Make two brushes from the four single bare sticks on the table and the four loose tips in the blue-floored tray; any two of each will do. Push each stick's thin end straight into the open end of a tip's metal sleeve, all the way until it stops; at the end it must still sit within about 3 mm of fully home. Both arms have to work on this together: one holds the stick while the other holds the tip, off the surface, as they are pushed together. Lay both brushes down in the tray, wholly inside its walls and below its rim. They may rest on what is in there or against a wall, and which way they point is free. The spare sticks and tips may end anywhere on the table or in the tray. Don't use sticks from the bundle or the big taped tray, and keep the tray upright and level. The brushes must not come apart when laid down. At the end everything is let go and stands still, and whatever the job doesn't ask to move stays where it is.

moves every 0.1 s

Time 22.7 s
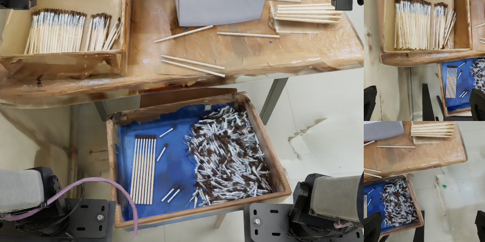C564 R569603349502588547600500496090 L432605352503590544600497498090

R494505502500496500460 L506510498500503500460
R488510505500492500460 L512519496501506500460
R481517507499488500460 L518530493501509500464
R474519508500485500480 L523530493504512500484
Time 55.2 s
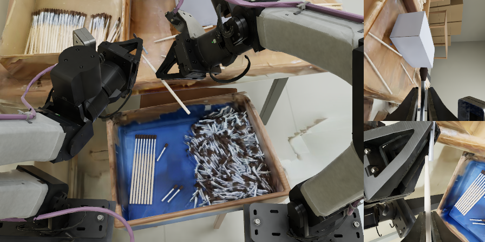C564 R490642343421562497555573541004 L480642362542524587524404515008

R515502489 L496506501498497501492
R517504490498502497497 L496504502498497501492
R520508490497502496497 L496502502499497501492
R521508489496502496497 L495502502499496501492
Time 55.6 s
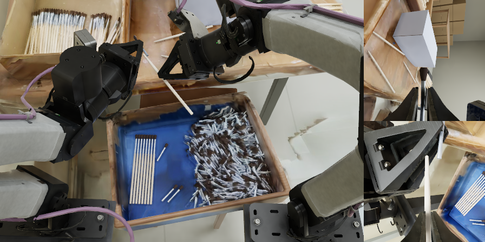C564 R492641342420560497554573543004 L480643361542525587524404516008

R519508489496502496497 L495501503500496500492
R516509489495502496497 L495500503500496500492
R513509489495502496497 L496500503500496500492
R512509490495502496497 L496500503500496500492
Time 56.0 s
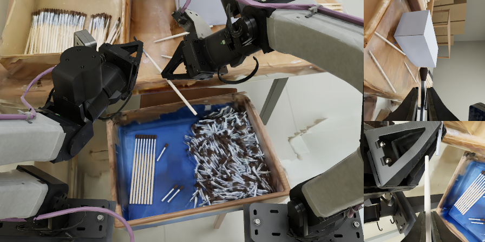C564 R493640342420560497553573543004 L480643361542526587525404516008

R512509491495503496497 L495500503500496500492
R512510491495503496497 L495500503500497500492
R512510491495503495497 L496500503500497500492
R512509492496503496497 L496500503500497500492
R512508492496503496497 L496500502500497500492
R512509492496503496497 L496500503500497500492
R512508492496503496497 L496500503500497500492
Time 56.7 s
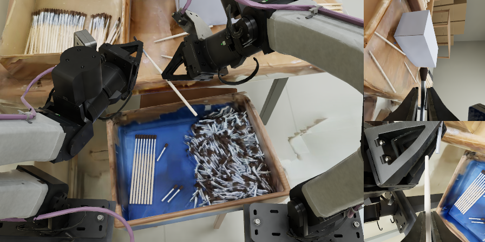C564 R493641341420560497553573543004 L480643361542526587525405516008

R512509492496503496497 L496500503500497500492
R512509493496503496497 L496500503500497500492
R512509493496503496497 L496500503500497500492
R512508493496503496497 L497499502500497500492
R512509493496503496497 L497500502
R512508493496503496497 L497500502
R511508493496503496497 L496500503500497500492
R511508493496503496497 L496499503500497500492
R512509493496503496497 L496499503500497500492
R512508493496503496497 L497500502500497500492
R512508493496503496497 L497499502500497500492
R512508493496503496497 L496499503500497500492
R511508493496503496497 L496500503500497500492
R511509493496503496497 L496499503500497500492
R510508494496502496497 L497499502500497500492
R509508495496502496497 L497499502500497500492
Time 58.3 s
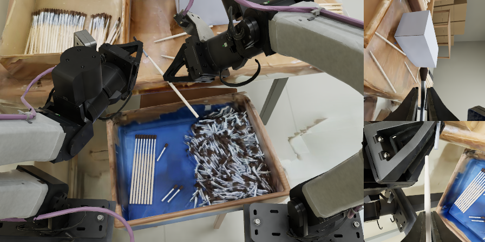C564 R494641341420560497554573543004 L480643361542526587525405517008

R509508495496502496497 L496499503500497500492
R509507496497502496497 L496499503501497500492
R508507496497502496497 L496499503501497500492
R508507496497502496497 L497499503
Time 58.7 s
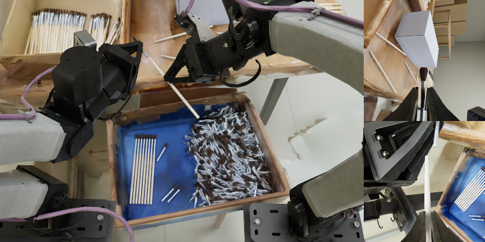C564 R494641340421561496554573542004 L480643361542526587525405517008

R508507496497502496497 L497499503501497500492
R508507497497502496497 L497498503501497500492
R508506497498502496497 L496497503501497499492
R508506497498502496497 L496497503501497499492
R507506498498502497497 L496497503501497499492
R506506499498502496497 L497497502
R505506499498502496497 L497497502
R505506500498501496497 L497497502
R504506501498501496497 L497497502
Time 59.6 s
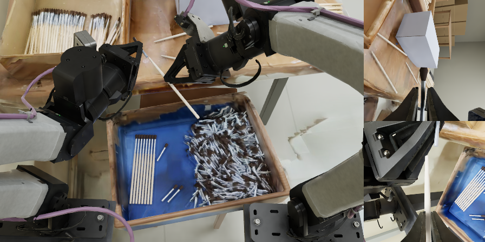C564 R494641340421561496554573542004 L480644361541527587525405517008

R504506502498501496497 L497497502
R504506502498502496497 L498497502
R504507502497502496497 L498497502
R505508501497502496497 L498497502
R505508502497502496497 L498497502
R505508502497502496497 L499497501
R505508502497502496497 L499497501
R505508501497502496497 L499497501
R505508501497502496497 L498497502
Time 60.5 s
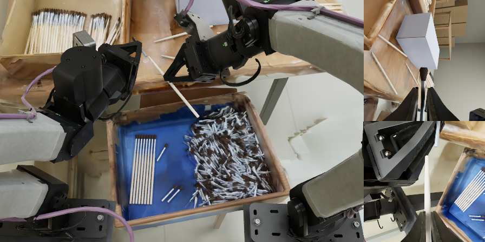C564 R494641340421561496554573542004 L480644361541527587525405517008

R504507501497501496497 L499497502
R504506501498501497497 L499497502
R504506501498501497497 L499497501
R504506500498501497497 L499497502
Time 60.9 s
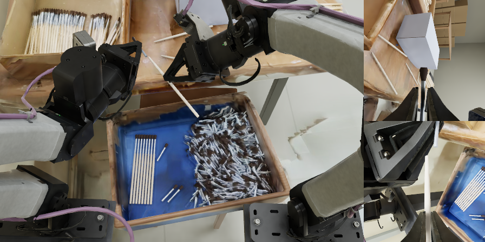C564 R494641341421561496554573542004 L480644362541527587525405517008

R504507500498501497497 L499497502
R504506500498501497497 L499497502
R504506500498501497497 L499497502
R504507500498501497497 L499497502
R504507500498501497497 L499497501
R504506500498501497497 L499498501
R504507500498501497497 L499498501
R504506500498501497497 L499498501
R504506500498501497497 L499498501
R504506500498501497497 L499498501
R504506500498501497497 L500498501
R504506500498501497497
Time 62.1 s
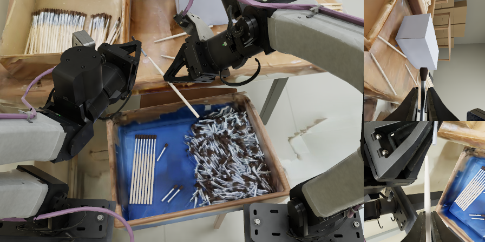C564 R494641340421561495554573541004 L479643362540526588524405517008

R503506500498501497497
R503504501
R502502501
R502501501
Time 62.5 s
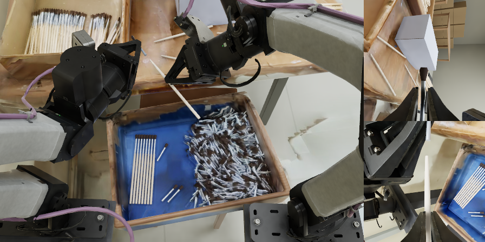C564 R494642340422563495556573540004 L479643362540526588524404517008

R502501501
R501501501
R501501501
R501501501
R500501502
R499501504
R498500505
R496500505
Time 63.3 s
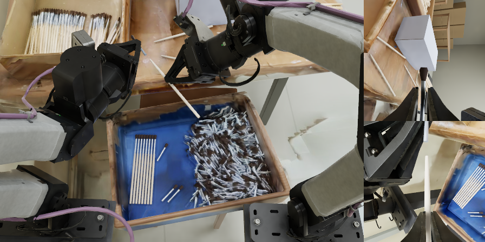C564 R494643341423563495556572540004 L479643362540526588524404517008

R496500504
R496500504501499500497
R497500504
R497499503
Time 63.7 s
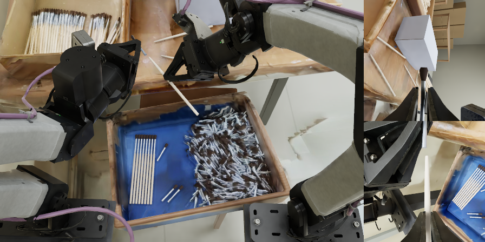C564 R494643342423563495556572540004 L479643362540526588524404517008

R498499501
R498499501
R498499501
R498499501
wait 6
R500500499
R501500498500501500497
R502500497
R504500496
R505500494
R506501493
R504501494
R502500495
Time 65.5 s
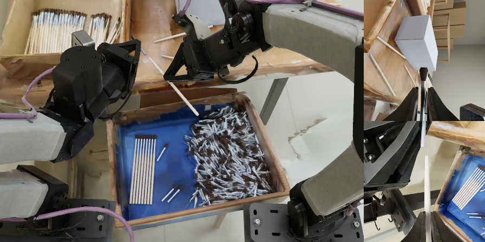C564 R494643342423563495556572540004 L479643362540526588524404517008

R500498497
R498498499500500500497
R497498499
R495498500500499500497
R497498501
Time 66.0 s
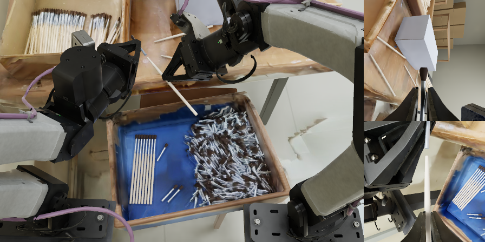C564 R493643342423563494556572541004 L479643362540526588524404517008

R498499501
hold
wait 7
R500500500
hold
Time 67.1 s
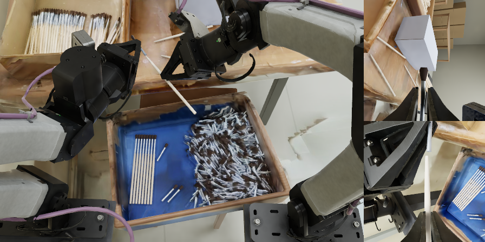C564 R492642342423563494556572541004 L479643362540526588524404517008

R499500502
R499500502
R499500503
R499499502
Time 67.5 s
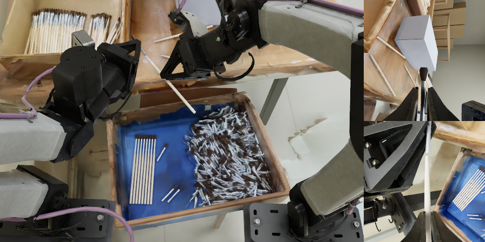C564 R492643343423563494556572541004 L479643362540526588524404517008

R498499503
R498499503
R498499503
R498499504
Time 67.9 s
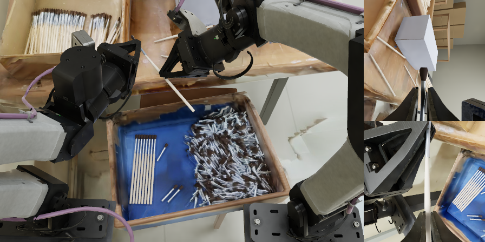C564 R492643344423564494556572541004 L479643362540526588524404517008

R497500505
R495500508
R494500509
R494499511
